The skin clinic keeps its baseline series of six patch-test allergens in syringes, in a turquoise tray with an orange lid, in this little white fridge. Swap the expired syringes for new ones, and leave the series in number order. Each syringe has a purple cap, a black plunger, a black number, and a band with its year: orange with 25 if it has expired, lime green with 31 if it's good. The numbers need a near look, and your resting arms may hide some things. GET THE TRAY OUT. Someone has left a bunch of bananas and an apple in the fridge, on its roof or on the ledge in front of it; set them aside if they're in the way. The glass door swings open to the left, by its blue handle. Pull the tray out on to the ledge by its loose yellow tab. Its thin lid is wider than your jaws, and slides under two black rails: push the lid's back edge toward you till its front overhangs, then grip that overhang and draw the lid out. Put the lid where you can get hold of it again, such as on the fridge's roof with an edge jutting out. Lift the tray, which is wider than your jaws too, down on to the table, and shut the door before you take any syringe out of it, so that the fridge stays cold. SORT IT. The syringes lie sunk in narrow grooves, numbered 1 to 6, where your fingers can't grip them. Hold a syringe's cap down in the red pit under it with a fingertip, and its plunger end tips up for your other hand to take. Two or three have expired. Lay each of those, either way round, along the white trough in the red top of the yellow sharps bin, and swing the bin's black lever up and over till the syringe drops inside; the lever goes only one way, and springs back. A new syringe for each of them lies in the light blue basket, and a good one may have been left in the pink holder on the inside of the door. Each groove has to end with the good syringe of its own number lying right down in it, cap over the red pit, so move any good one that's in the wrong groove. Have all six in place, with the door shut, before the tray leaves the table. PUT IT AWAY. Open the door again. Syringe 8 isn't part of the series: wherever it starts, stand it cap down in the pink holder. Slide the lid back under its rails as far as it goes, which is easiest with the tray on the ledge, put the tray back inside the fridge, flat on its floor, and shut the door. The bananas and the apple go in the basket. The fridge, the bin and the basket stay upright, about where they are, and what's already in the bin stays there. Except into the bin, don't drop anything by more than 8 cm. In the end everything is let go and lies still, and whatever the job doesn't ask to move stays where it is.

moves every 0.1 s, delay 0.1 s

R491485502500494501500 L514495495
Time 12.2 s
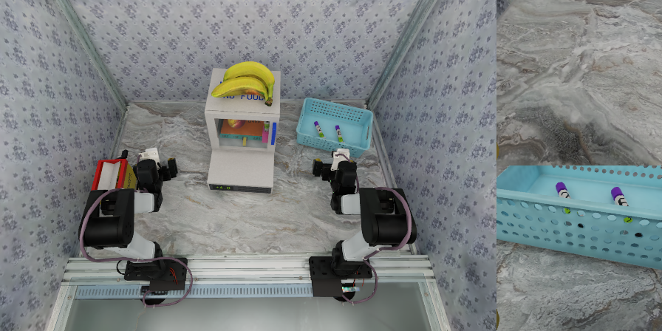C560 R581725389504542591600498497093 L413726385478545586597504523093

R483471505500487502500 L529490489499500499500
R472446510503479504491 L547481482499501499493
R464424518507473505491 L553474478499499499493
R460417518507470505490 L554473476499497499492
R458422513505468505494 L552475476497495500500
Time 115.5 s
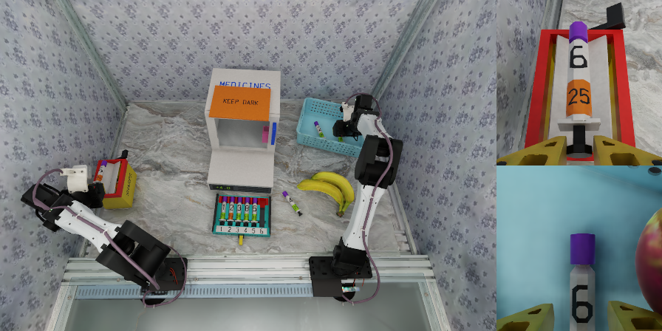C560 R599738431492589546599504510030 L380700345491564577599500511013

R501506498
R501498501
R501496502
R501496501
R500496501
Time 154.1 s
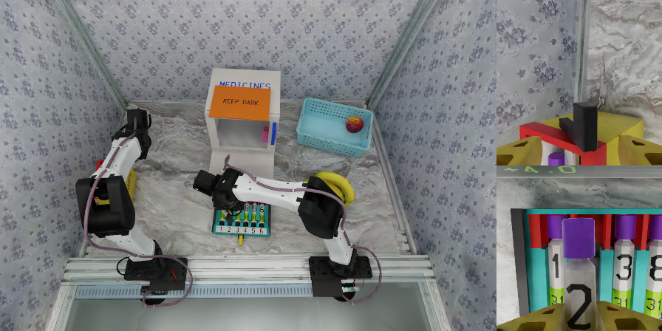C560 R485724341494597524600506499016 L390708385439572533578562509042

R505522503504503493490
R505520501503502494490
R504512500502501496490
R502503501
R500498502
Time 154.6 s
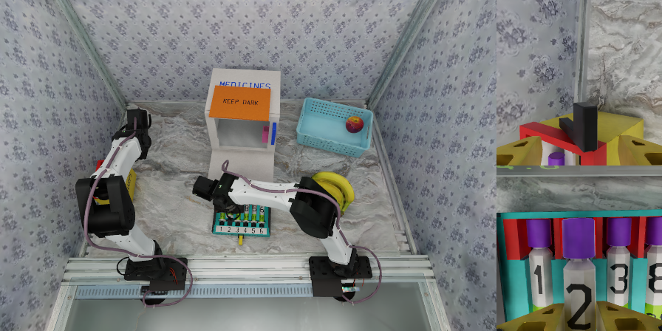C560 R487730341501596527600500497016 L390708385439572533578562509042

hold
hold
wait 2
R500503499 L496506500498499499500
R499508498 L491512501497497499500
R500511497 L487515502496496499500
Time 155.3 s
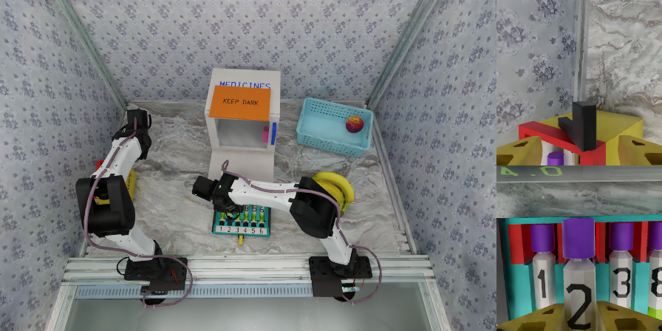C560 R486731342500596528600501497016 L390710385439573531578562508042

R501514495 L485514504496496499500
R501511496 L483509505498495499500
R499507497 L483505506499496500500
R497505499 L485505506499496500500
R498507499 L486506505499496500500
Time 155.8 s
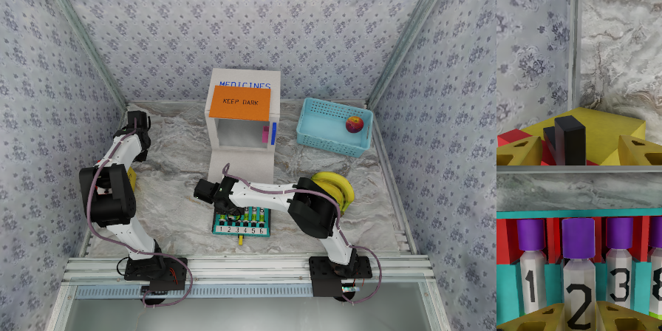C560 R487733341500596528600500497016 L386717385439576524579561507042

R499509499 L488502505
R500511498 L491498503
R501510499 L493495502
R501508501 L493494502
R500506501 L493494502
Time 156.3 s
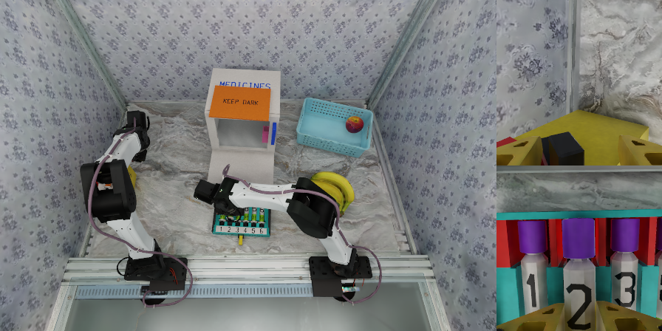C560 R487735341500596528600501497016 L384719386439576522579561507042

R501505501 L494494502
R501505501 L495495501
R501505501 L497498500
R501505501
R502505500
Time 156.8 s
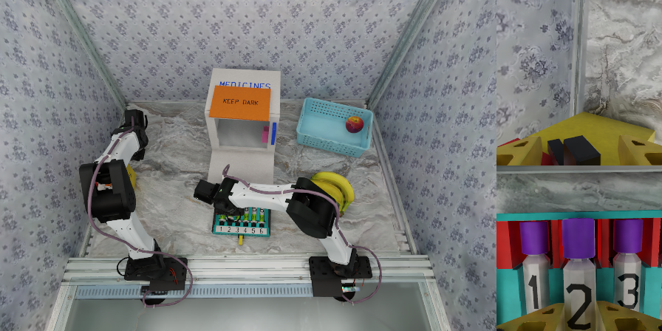C560 R486735341500596528600501497016 L383717387438576522578561509042

R501504500
R501502500
hold
hold
hold
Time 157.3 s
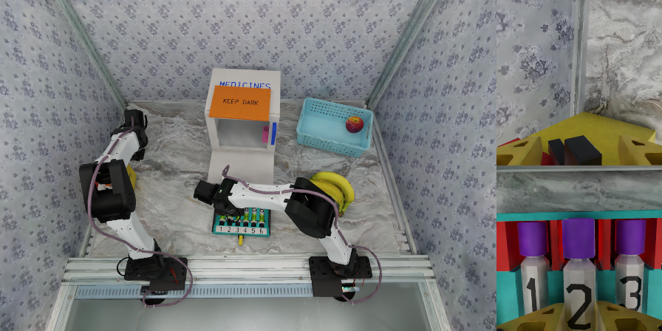C560 R486736341500596528600501497016 L383717387438576522578561509042

hold
R500501500499500500514 L495496499499501499500
R500500500 L491493498499501498500
L490488498499501495496
R500500499499500500489 L493485499499503491500
R500499499499500500489 L496483500500504489493
R500499499500500500494 L495483499500505487495
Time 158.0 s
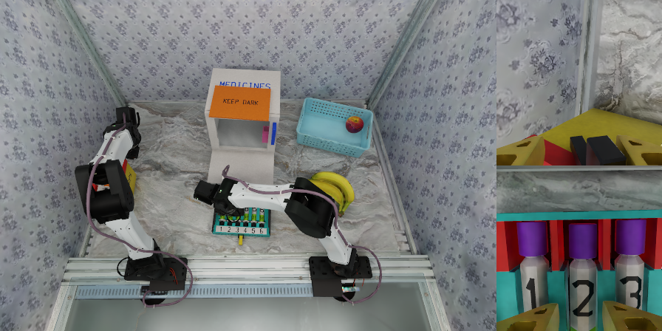C560 R486736341500596528600501497018 L378714385442579520581557512037

L493484500501505487493
L492486500501506486495
L489489501502506487495
R500498499 L487493502502506487500
R502488495499500499500 L487499503502506488500
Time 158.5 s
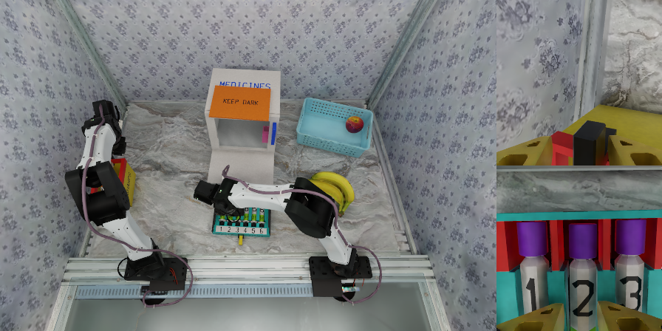C560 R486736341500596528600501497018 L372708384454586522589544513029

R504477492 L487504504501506488500
R502470482499501499508 L487508504501505488500
R497463473500502501508 L487510504501505488500
R493462471501501503507 L488512503502505490500
R493463473502500505500 L490513503502505491500
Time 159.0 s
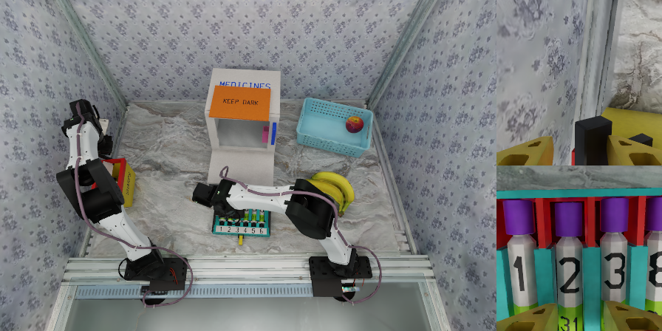C560 R487733335505597526600496498026 L364709383465591523593533515029

R496468485502501505500 L496510504501505494500
R498472494502502505500 L500507506501505496500
R498477498502502504500 L504504506501505497500
R497478499502502505500 L504503506501505497500
R497478499502502505500 L504502506501505497500
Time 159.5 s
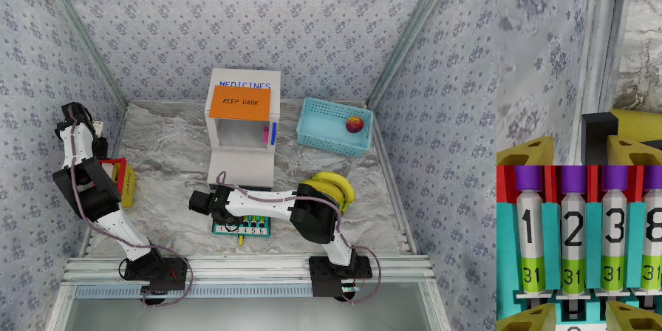C560 R487731332504597526600496499028 L362711383467592523594530515029

R496478499502501505500 L504503506501505497500
R496480500502501504500 L509497503500503500500
R496485500502500503500 L513491501500501504500
R499494499 L519480498500501505500
L525469495500501505500
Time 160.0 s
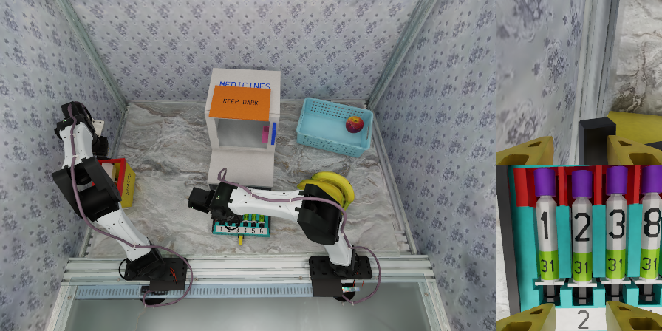C560 R486725331500596527600501497028 L363711384468592524595530512029

R502503500 L530465481506496500500
R502503501 L530462469513491495500
R502502501 L532468453520487489500
R502503501 L533477445524486483500
R502502501 L527485449524486483500
